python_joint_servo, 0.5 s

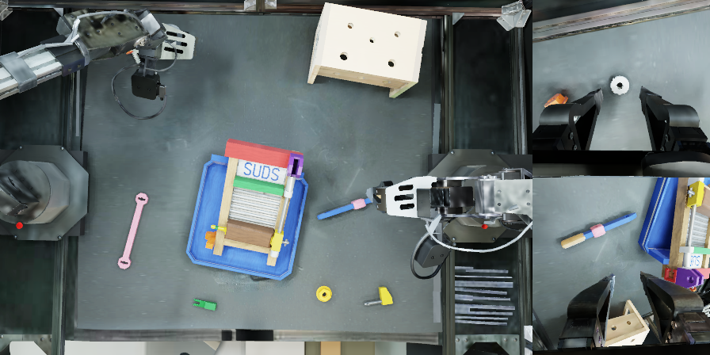R joints 1 -37 51 -1 53 -93, 5 -224 158, 1 38 -92, -8 92 38, 32. L joints 45 13 22 13 42 135, 323 190 52, 26 -5 -96, -18 -98 0, 43. Camera -4 -1 859, 5 -2 -100, 1 -100 2
right.servo_j([0.015, -0.652, 0.884, -0.017, 0.922, -1.615])
right.gripper.move(0.032)
left.servo_j([0.784, 0.235, 0.380, 0.233, 0.736, 2.362])
left.gripper.move(0.043)

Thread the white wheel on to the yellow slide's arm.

right.gripper.move(0.031)
left.servo_j([0.795, 0.290, 0.404, 0.247, 0.659, 2.372])
